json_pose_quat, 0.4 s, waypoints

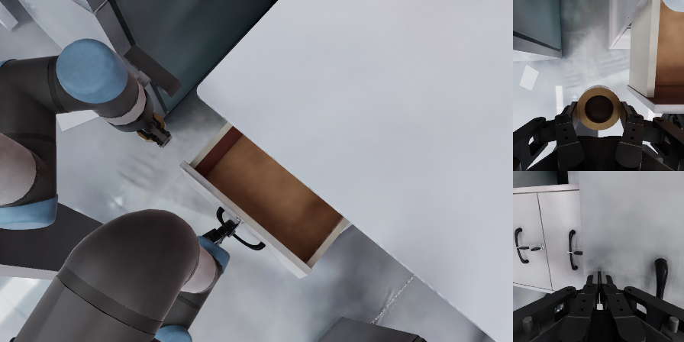R 162 2 492, 86 -41 -30, 28 -11 96, 1. L 263 180 679, 7 -3 -100, -34 -94 0, 48. Camera 60 -102 1585, 21 8 -97, 36 -93 0
{"right": {"position": [0.162, 0.002, 0.492], "rotation": [0.505, 0.677, 0.435, 0.311], "gripper": 0.001}, "left": {"position": [0.263, 0.180, 0.679], "rotation": [0.008, 0.984, -0.171, 0.039], "gripper": 0.048}}

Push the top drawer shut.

{"right": {"position": [0.193, -0.012, 0.489], "rotation": [0.508, 0.675, 0.436, 0.310], "gripper": 0.000}, "left": {"position": [0.263, 0.180, 0.678], "rotation": [0.007, 0.984, -0.171, 0.039], "gripper": 0.008}}
